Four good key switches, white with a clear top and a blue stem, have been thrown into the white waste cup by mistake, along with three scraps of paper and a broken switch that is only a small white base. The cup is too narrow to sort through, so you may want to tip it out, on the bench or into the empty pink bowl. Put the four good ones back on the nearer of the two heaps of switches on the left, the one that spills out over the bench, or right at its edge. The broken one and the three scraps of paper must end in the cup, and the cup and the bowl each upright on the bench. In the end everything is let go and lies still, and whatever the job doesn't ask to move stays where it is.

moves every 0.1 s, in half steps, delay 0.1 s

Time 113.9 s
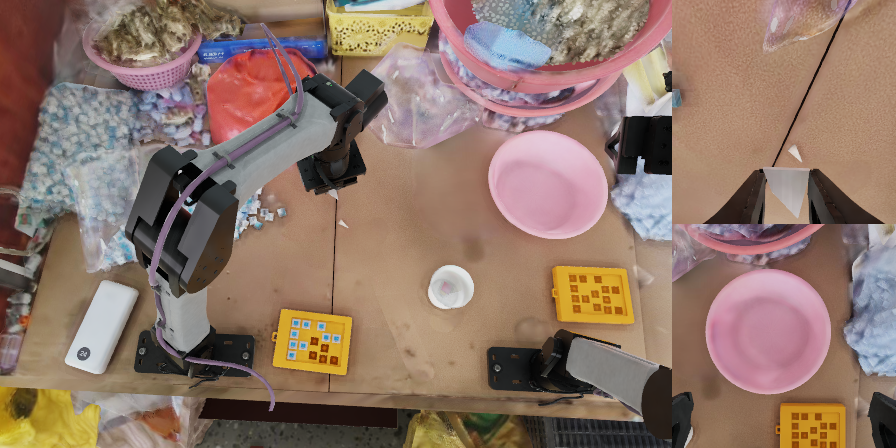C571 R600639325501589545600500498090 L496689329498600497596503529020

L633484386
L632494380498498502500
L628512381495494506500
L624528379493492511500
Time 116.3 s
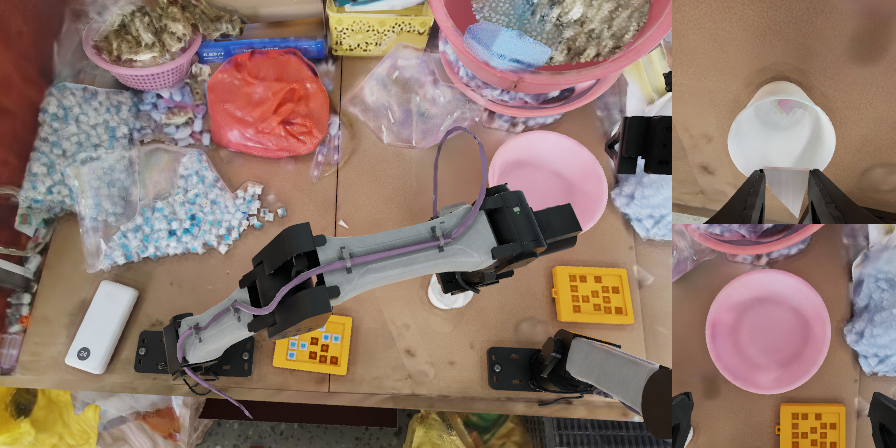C571 R600639325501589545600500498090 L543685289500600498597500524020

L503612492
L512600495
L514592495
L512568495
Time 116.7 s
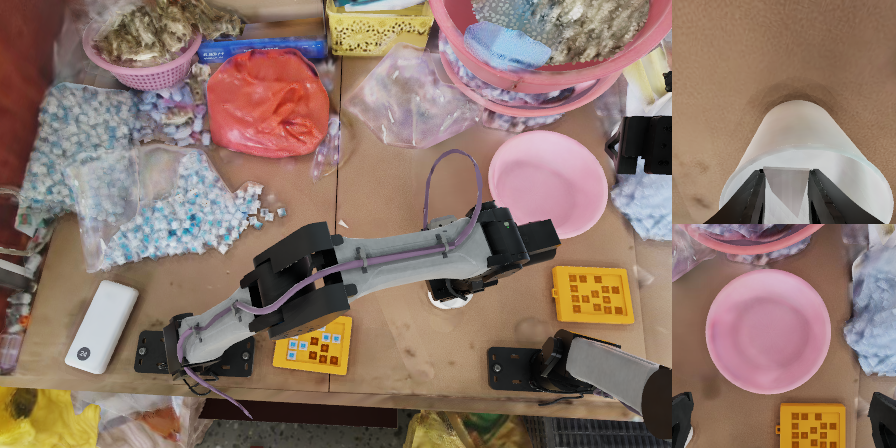C571 R600639325501589545600500498090 L542698289498600497597503525020

L508550495
L505536494500502500514
L499532492500502504509
L495530492
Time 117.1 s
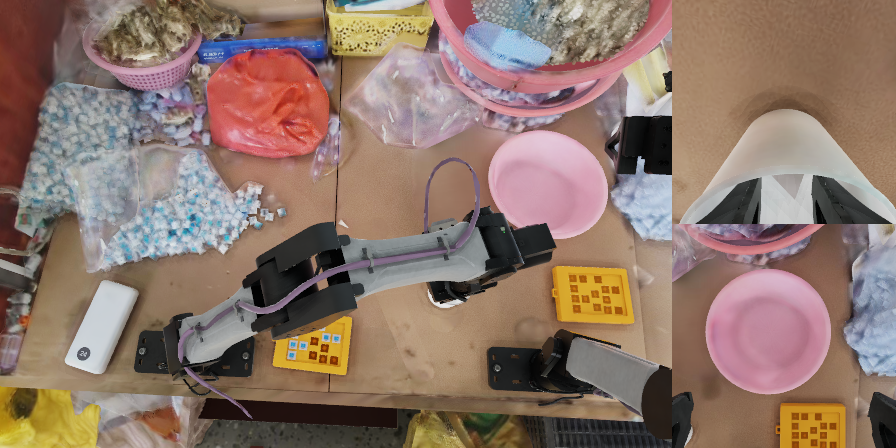C571 R600639325501589545600500498090 L543699289501600498597500525027

L496534494501500506500
L496534494501500506500
L496534494501500506500
L496504494501500506500
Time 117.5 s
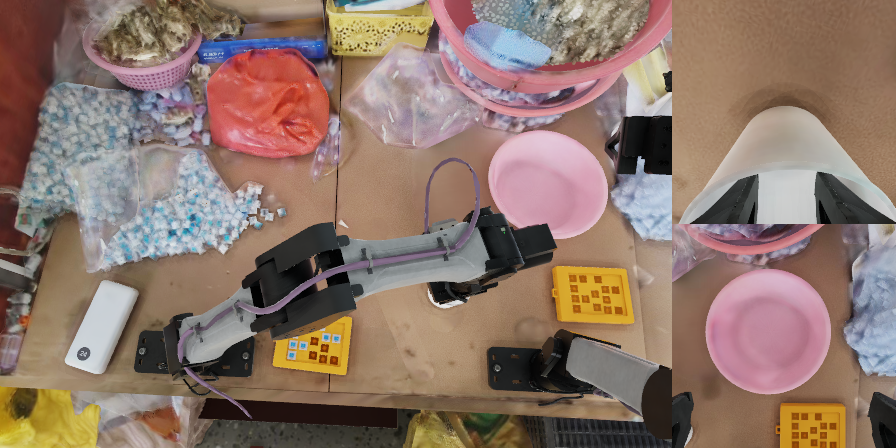C571 R600639325501589545600500498090 L543699289501600498597500525027

L496472494501500506500
L496418494501500506500
L494374495501500506500
L465384509499500508500
L427420520497500516500
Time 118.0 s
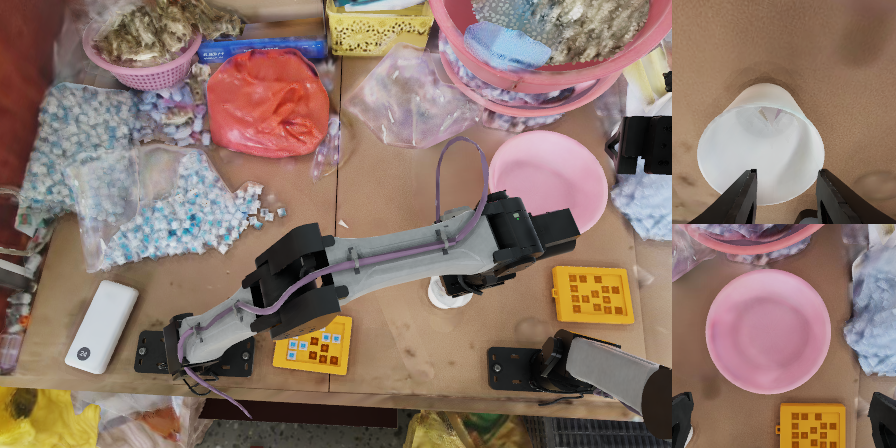C571 R600639325501589545600500498090 L548680290508600500597492525028

L381488540494488523500
L367512566495476516500
L357526586499458508500
L374532599504448496500
